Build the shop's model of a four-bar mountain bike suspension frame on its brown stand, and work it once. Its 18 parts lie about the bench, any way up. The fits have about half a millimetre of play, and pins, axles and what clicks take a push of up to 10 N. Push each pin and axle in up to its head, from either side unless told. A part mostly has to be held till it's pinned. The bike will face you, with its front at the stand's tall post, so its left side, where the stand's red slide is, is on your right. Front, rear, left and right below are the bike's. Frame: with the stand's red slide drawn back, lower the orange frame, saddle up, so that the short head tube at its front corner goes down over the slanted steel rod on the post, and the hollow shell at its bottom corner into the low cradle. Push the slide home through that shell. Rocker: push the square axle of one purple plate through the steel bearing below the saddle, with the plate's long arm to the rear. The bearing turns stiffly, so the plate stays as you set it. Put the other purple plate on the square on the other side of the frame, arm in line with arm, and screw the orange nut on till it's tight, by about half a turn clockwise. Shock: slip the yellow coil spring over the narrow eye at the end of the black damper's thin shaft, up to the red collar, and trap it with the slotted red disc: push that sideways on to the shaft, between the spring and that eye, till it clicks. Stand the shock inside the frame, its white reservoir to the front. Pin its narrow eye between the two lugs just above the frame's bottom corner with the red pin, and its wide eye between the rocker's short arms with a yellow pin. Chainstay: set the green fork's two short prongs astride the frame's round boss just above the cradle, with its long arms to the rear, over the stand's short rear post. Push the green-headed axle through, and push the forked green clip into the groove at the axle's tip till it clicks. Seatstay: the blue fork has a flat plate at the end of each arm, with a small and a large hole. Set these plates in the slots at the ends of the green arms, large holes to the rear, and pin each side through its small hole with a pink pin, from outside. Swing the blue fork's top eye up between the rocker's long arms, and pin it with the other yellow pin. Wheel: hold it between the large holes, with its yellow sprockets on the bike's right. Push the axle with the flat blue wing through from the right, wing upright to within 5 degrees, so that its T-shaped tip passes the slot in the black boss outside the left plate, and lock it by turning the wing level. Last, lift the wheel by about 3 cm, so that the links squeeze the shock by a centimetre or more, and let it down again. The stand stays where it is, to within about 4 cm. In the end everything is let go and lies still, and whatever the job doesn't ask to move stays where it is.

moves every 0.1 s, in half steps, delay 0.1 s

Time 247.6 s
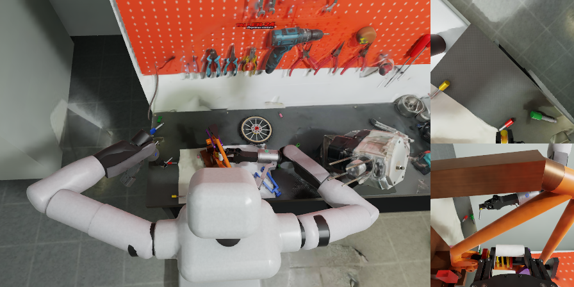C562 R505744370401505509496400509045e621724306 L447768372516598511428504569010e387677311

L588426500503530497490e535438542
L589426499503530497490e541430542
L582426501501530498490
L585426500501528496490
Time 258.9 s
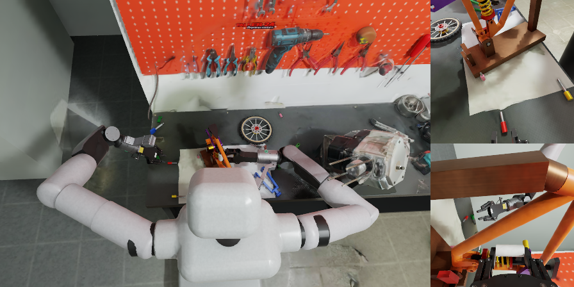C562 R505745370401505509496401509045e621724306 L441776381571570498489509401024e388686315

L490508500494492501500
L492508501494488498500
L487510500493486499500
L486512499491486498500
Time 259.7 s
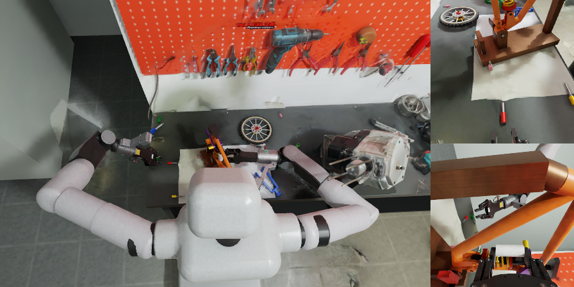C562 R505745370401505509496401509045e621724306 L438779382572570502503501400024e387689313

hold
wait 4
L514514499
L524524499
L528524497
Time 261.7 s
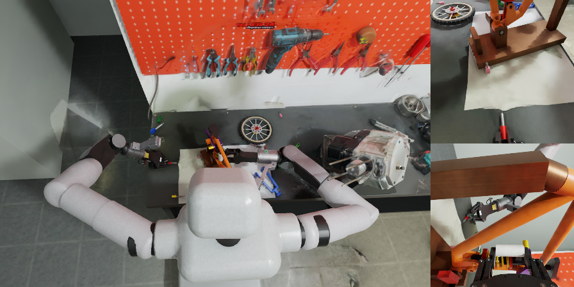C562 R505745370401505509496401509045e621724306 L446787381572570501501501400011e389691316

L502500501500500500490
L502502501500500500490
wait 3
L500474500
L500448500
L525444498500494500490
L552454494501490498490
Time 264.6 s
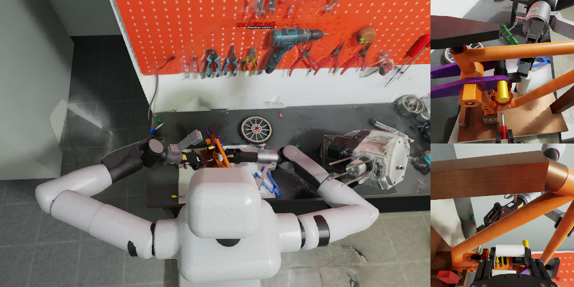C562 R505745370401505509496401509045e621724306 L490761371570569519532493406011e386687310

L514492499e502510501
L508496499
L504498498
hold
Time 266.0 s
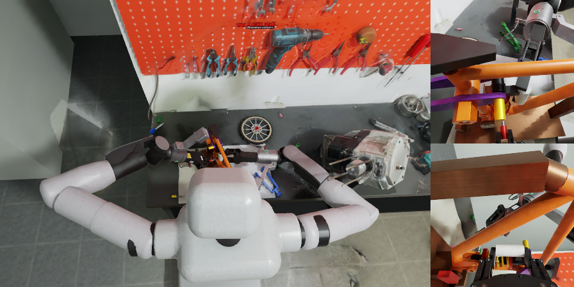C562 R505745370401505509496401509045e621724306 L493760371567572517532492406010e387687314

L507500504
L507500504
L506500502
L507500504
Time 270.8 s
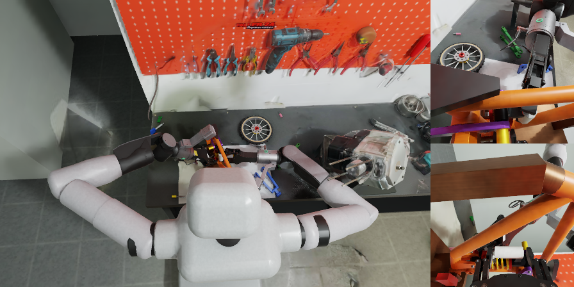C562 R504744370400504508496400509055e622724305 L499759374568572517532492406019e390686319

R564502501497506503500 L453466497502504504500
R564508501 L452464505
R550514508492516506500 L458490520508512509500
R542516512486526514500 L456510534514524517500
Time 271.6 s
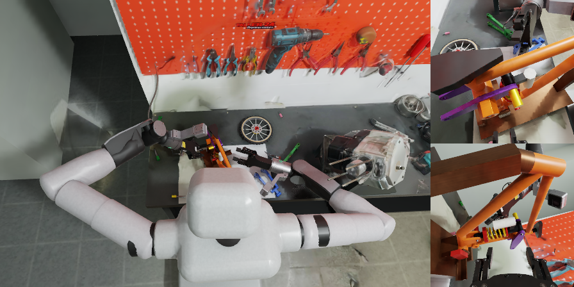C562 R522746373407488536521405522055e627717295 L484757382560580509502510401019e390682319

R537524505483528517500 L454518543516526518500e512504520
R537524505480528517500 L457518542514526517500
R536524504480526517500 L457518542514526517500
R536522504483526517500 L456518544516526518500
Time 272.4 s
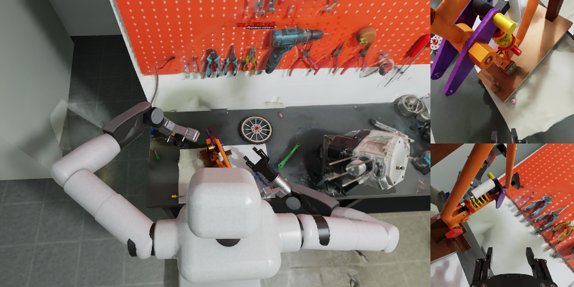C562 R536751377434478572556421527049e627718287 L468763397543590508458527413024e396680327

R533518504482528519479 L453518541516526518500e513510516
R533518504483528520495 L456518541514526517500e513512516
R533518504483528520500 L460518539514526517500
R532518506482528519500 L457516540516526518500
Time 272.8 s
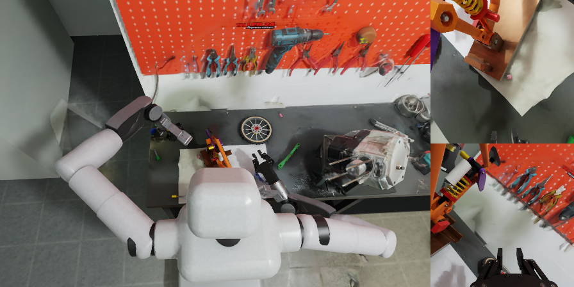C562 R543754379454479587572434522022e626721284 L460766405533594510437530429025e399681331

R532516506483526520500 L456516541516526516500
R533514507483526520500 L456518541514526517500
R533514507483528520500 L456518541516526518500
R533512507485528518500 L457518540517528517500
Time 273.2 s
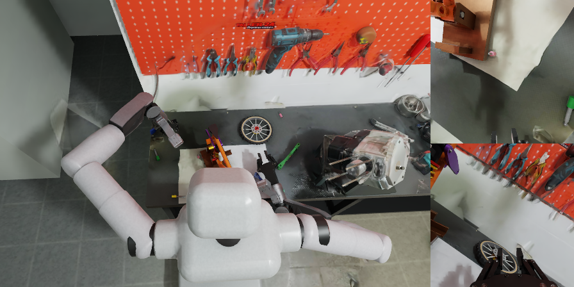C562 R552758381479487597586451512022e623725280 L451769414522596517417528451025e403681334

R533514507485528518500 L455518538514526517500
R533514507485528521500e476530470 L455518538514526517500
R533512507485528521500e473532467 L458516541516526516500e506520508
R536514507483528520500 L457518540514526517500e503522505
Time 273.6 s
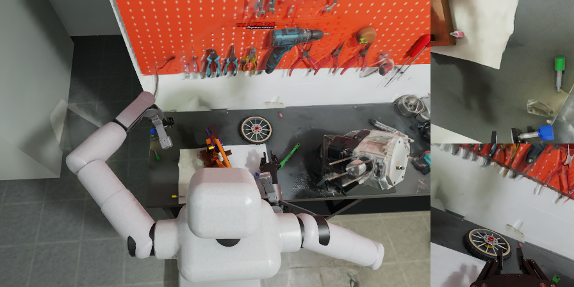C562 R558761382498496600593463500022e620730276 L443771421515596523407522471025e405682336

R535512508483528520500 L461518538516526516500
R535510508485528518500 L461516538516528516500
R535510508486528520500e456540469 L458516538516528516500
R534510510486530520500e447544464 L457518540516526516500
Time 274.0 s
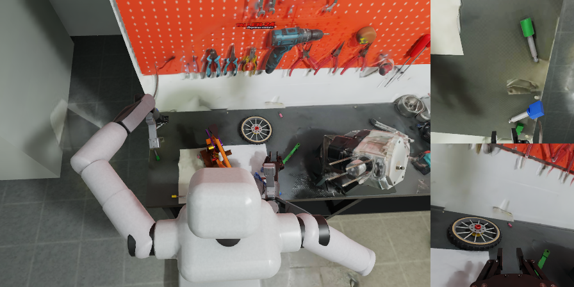C562 R566764384521511597596477482022e613737271 L434774431509594533401511498025e407685338

R536514507483530520500 L457518537516526516500
R535510508485530521500 L457518537516526518500
R536506509486530520500e433544481 L472512521510514510500
R535506511486528520500e418548479 L491506505
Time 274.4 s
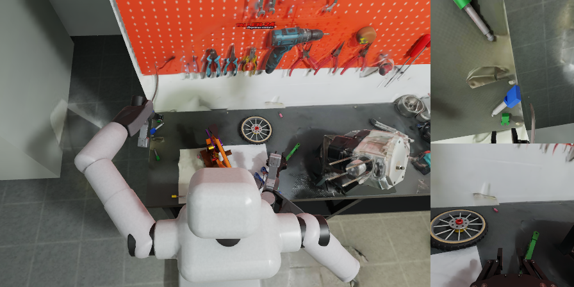C562 R573767385538527588592487464022e602745268 L428777437506591541401500515025e408686339

R538512508487530523500 L496500502
R536510509485530521500 L494500501
R522502508493518512500e432530498 L494500501
R521498509495516509500e423528496 L496502502
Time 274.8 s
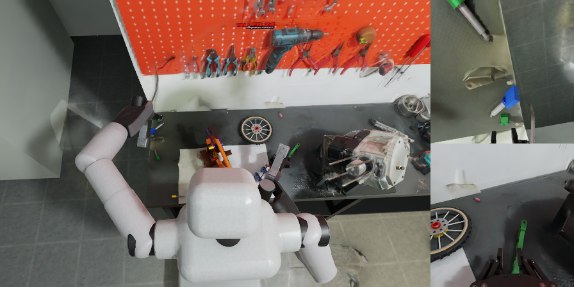C562 R579769386548541578586495450022e589753267 L428777437506591541401500515025e408686339

R524514502489520514500 L493502502
R523508506491518514500 L493500502
R515502504496510507500e445514504 L493500502
R515502504496508505500e442512501 L494500501
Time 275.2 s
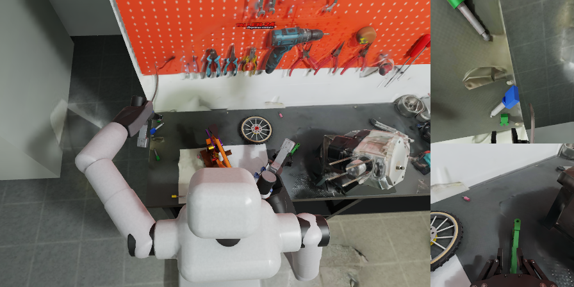C562 R582771387552549570580498441022e576757268 L428777437506591541401500515025e408686339

R513510500494512508500 L494500501
R516506503494514508500 L496502502
R516506506494512508500 L493502502
R518504507494512508500 L493500502
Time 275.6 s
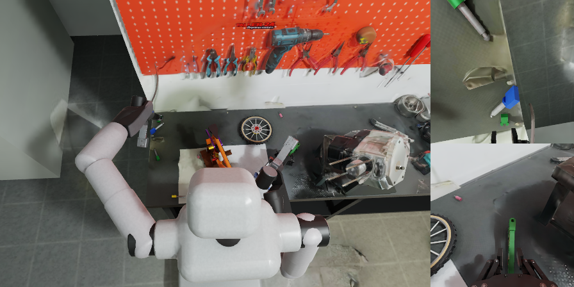C562 R585772388555556562575500434022e566759271 L428777437506591541401500515025e408686339

R513502503496508505500e470504514 L494500501
R506500502e482500503 L496500502
L496500502
L494500501
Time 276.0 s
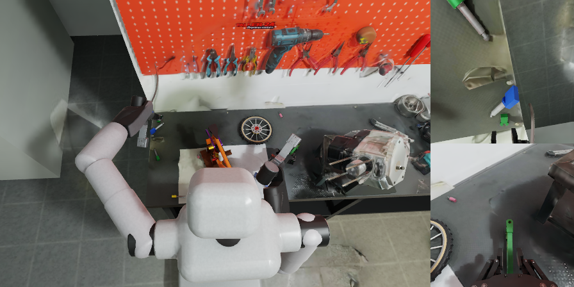C562 R586772388556558560573501431022e562760273 L428777437506591541401500515025e408686339

L494500501
L496502502
L495502503
L493500502
L494500501
L494500501
L496502502
L494502501
L494500501
L496500502
L496500502
L494500501
L494500501
L494502501
L494502501
L494500501
L496500502
L494500501
L494500501
L494500501
L493500502
L493500502
L495516509
L496530515
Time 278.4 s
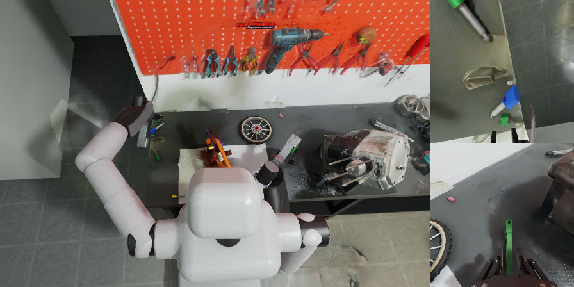C562 R587772388556558559573500431022e562760273 L428778438506591541401500515025e409687340

L497534513
L495528512
L495518509
L495514506
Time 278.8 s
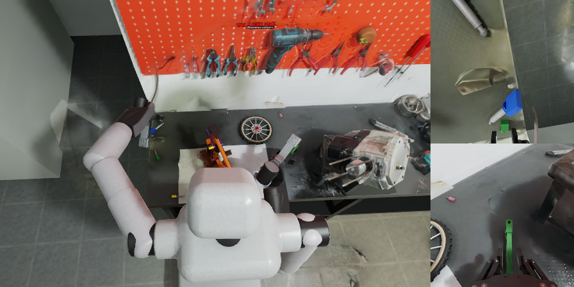C562 R587772388556558559573500431022e562760273 L428783440506591541401500515025e412690342

L494514508
L496516507
L496516507
L496512507
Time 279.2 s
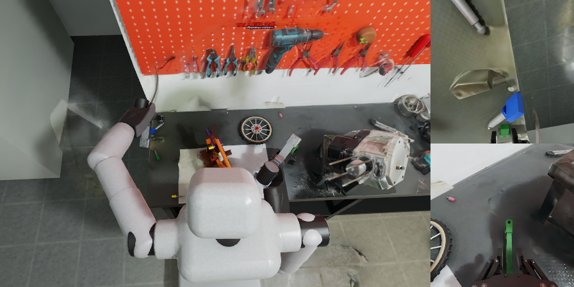C562 R587772388556558559573500431022e562760273 L428786441506591541401500515025e415692343

L493508505500500500489
L495506503500500500489
L493504502500500500478
L496502502500500500484
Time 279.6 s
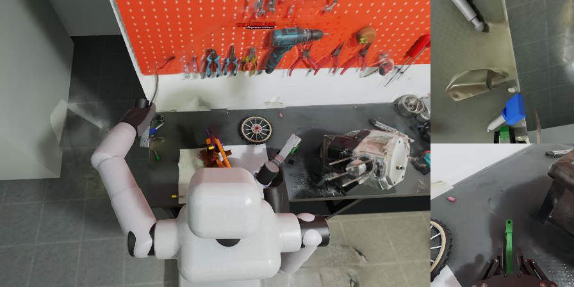C562 R587772388556558559573500431022e562760273 L428787442507591541401500515015e416693344

L494502501502500501487
L496502499502500501487
L496502499500500500487
L494502501
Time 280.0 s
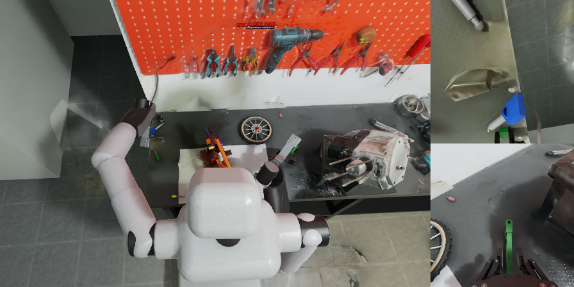C562 R587772388556558559573500431022e562760273 L428787442507591541401500516014e416694344

L494502501
L494502501
L496502499
L496502499
L494502501
L496502499
L496502499
L494502501
L496502499
L496502499
L494502501
L494502501
L496502499
L496502499
L494502501
L494502501
L496502499
L496502499
L494502501
L496502499
L496502499
L494502501
L496502499
L496472499502498501490
R500498500 L498442499502496501490
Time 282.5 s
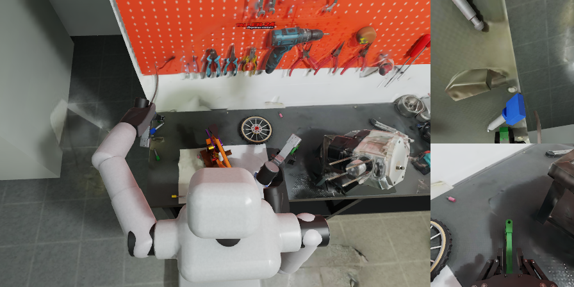C562 R587772388556558559573500431022e562760273 L428786441506592540401500515013e416693344

L516452500503480500490
L532480496503466500490
L547500487500466497490
L544502487500464497490
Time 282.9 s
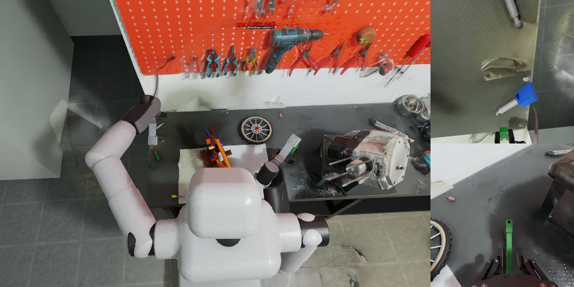C562 R587773388556558559573500431022e562760273 L433780440497591541400500494013e414690343

L542502490501462498490
L549502488501464498490
L546504489500464500490
L546504489500464500490
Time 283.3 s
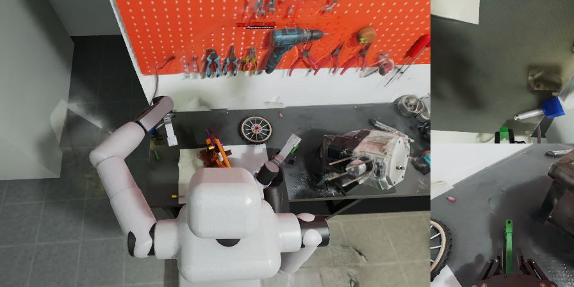C562 R587772388556558559573500431022e562760273 L441780438487591539405500469013e416692344

L546502489501464498490e530522514
L544502487501464498490e533522514
L544504487500462497490
L545504490498462499490
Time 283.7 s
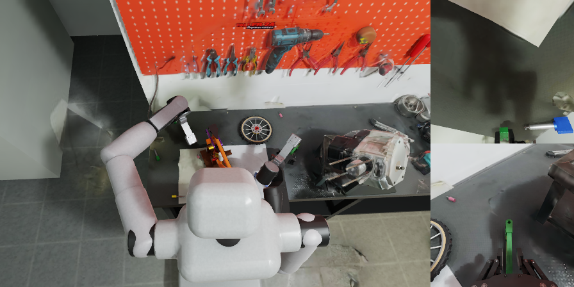C562 R587772388556558559573500431022e562760273 L450780435478591534417501444013e423696347

L542502490500462500490
L542502490501462498490
L522502495501478498490e537490512
L519502495500480500490e537484512
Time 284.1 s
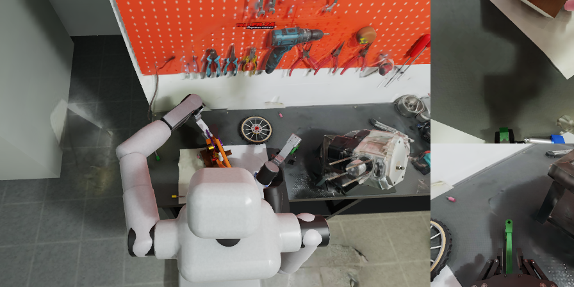C562 R587772388556558559573500431022e562760273 L460781432472593525435501424013e435698351

L511496499502474504490
L523498498502476501490
L508500499502486501490
L506502499502488501490
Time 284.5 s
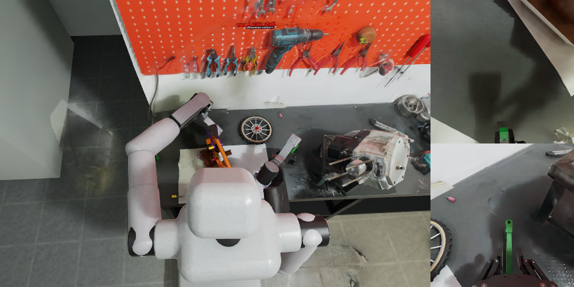C562 R587772388556558559573500431022e562760273 L464781432467592522446501416013e442696353

L507500498502486501490e527486505
L513502497500486500490e532484506
L502494504502488504490
L504496501503486503490
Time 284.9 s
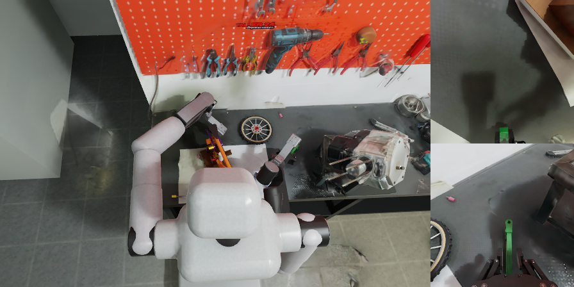C562 R587772388556558559573500431022e562760273 L466781430466592518454500411013e447696353

L507498498502486501490
L503500500500492500490
hold
L493500502
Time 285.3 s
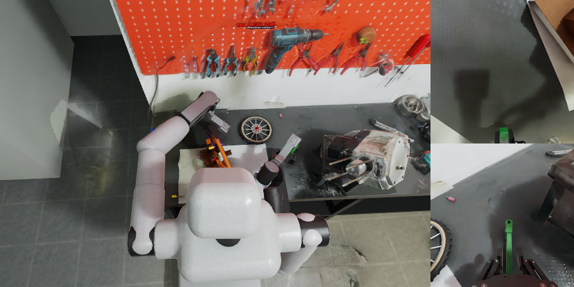C562 R587772388556558559573500431022e562760273 L468781430465592516459501409013e450696354

L494502501
L494502501
L494500501
L496500502
L495500503
L493500502
L494500501
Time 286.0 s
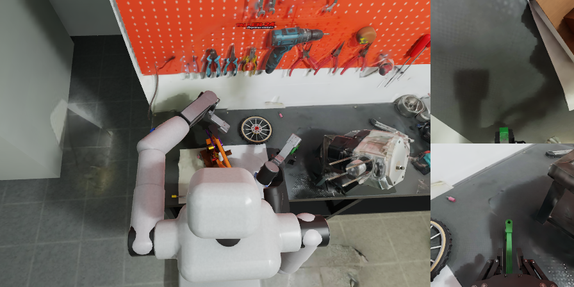C562 R587772388556558559573500431022e562760273 L468781430465592516459500409013e450696354

L494500501
L494500501
L493500502
L493500502
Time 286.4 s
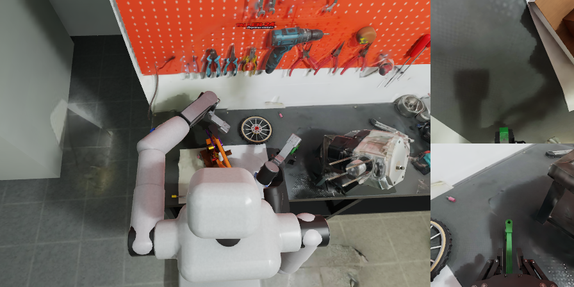C562 R587772388556558559573500431022e562760273 L468781430465592516459501409013e450696354

L493500502
L493500502
L493500502
L493500502
L493500502
L496500502
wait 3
L499506502
L499512502
L500510500
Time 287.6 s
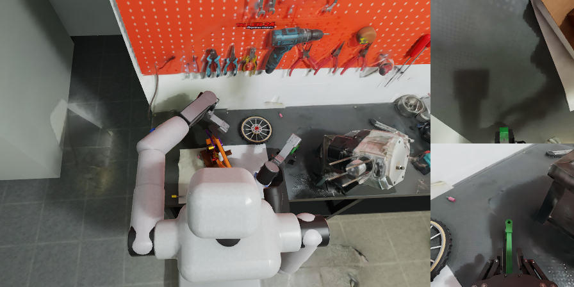C562 R587772388556558559573500431022e562760273 L467782431464592516460501408013e450696353

L501512498
L501514498
L501510498e512494502
L502510501e514492501
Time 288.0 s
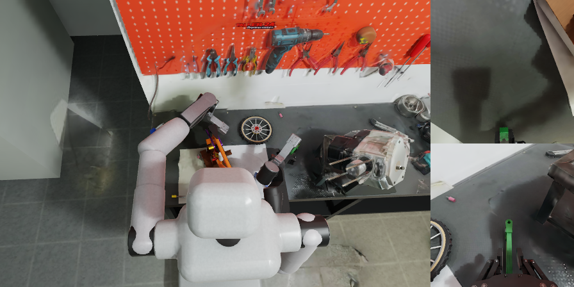C562 R587772388556558559573500431022e562760273 L467784430465592516460501408013e450698353

L495506506
L499506502
L501506498
L502506501
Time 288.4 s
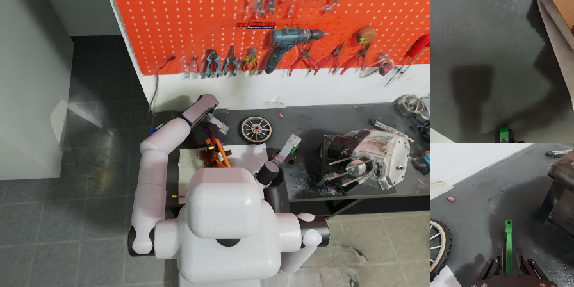C562 R587772388556558559573500431022e562760273 L467786430464592516460501408013e452697353

L502508501
L503508500
L501504498
hold
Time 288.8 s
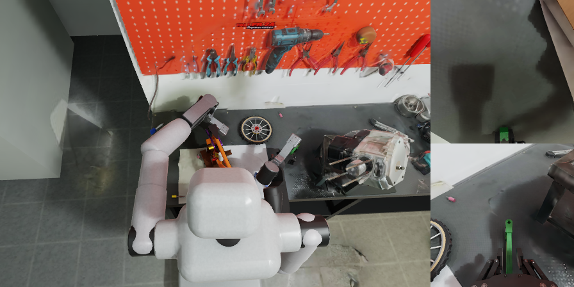C562 R587772388556558559573500431022e562760274 L467787431464592516460501408013e453698353

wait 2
R510510510
R517518520
R522520521
R517516517
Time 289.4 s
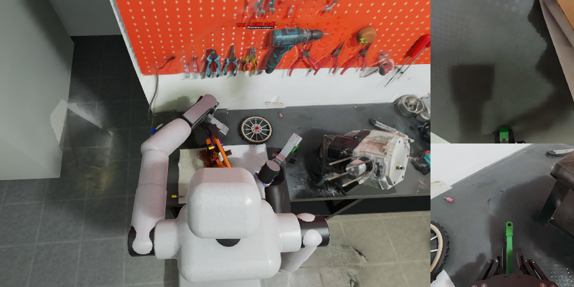C562 R589775391556558559573500431022e563760275 L467787431464592516460501408013e453698353

R512510510
R508508509
R508508509
R510510510
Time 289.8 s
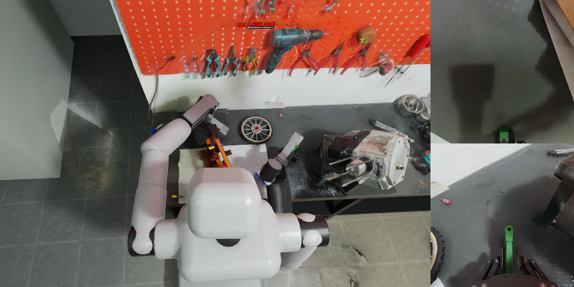C562 R591777393556558559573500431022e564760276 L467787431464592516460501408013e453698353

R510510510
R506508508
R505506507500500500488
R503504505500500500488
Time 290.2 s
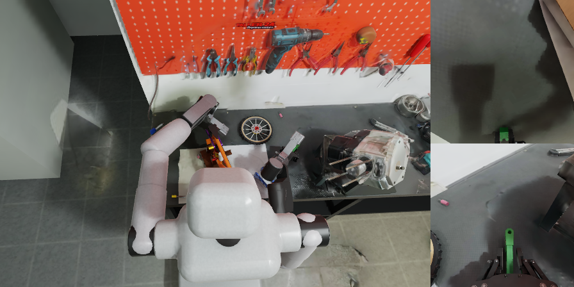C562 R593778394556558559573500431019e565761277 L467787431464592516460501408013e453698353

R502502504500500500483
R500502503500498500489
R502502501500498500492
R503502500500500500492
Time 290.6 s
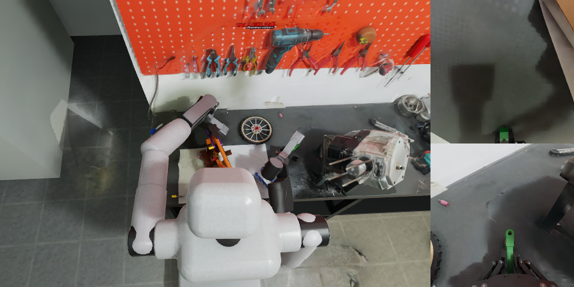C562 R593778395556558559573500431009e565761278 L467787431464592516460501408013e453698353

R500502500500500500492
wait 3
L501500498502498501514
L503498500502498501511
L503496500500500500508
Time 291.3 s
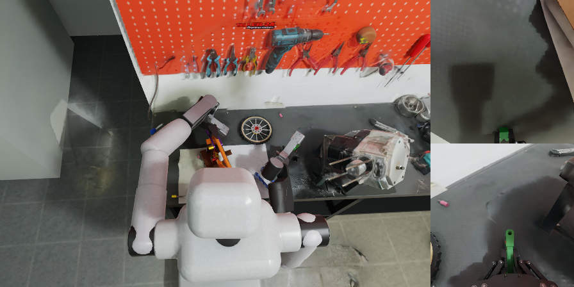C562 R593778395556558559573500431009e566761278 L467787430464592517461501408022e452698353

L502494501
L508468496
L515438494500502503500
L514438499
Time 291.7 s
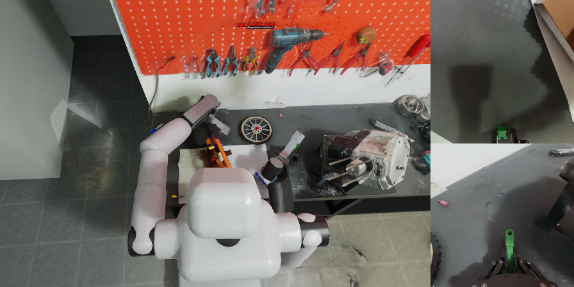C562 R593778395556558559573500431009e565761278 L469782429463592516460500408022e451695354

R499482502 L476464504504508508500e480456502
R496462505500498503492 L439486504504514514500e467460499
R495448509 L416488508503516518500
R499462507 L446490505501510511500
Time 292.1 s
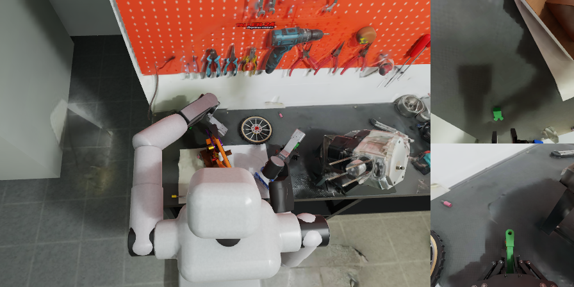C562 R593775395555559560574500432009e565761279 L463778429459589520454499411022e447688354

R483478520502494510492 L451490493501510508500
R469484534500488518492 L442488483500516513500
R467478543502486520492 L425486477499516514500
R480482530503492513492 L455488486499512507500
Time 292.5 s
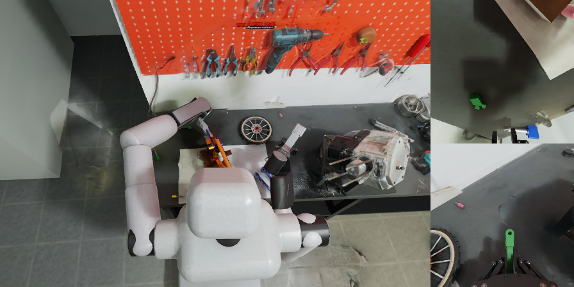C562 R587770401544564563578507438009e563761285 L449776426453585525444493417022e437682352

R480486525503492513492 L461490475499514504505
R466490526502486517492e506500524 L456492459498520506505e448458478
R463488529500486518492e513498529 L444492448495520506500e438458472
R485488518500492510492 L463490469496512505500
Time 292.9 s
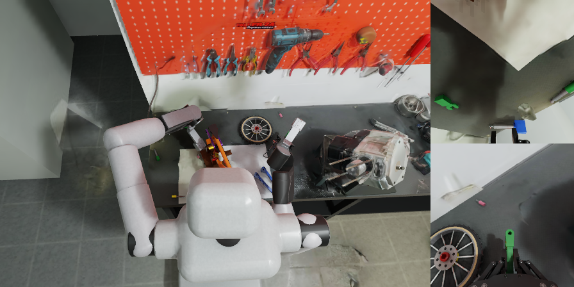C562 R580769406530568567582517446009e562761290 L440776418454584529434489425027e427676348

R482488516502492510492 L478498461498514499500
R468490517500486516492 L483502445498522496500
R461490519500484518492e518498522 L475506430494522495500
R476490516503492513492e531496516 L483500455497514497500e444500467
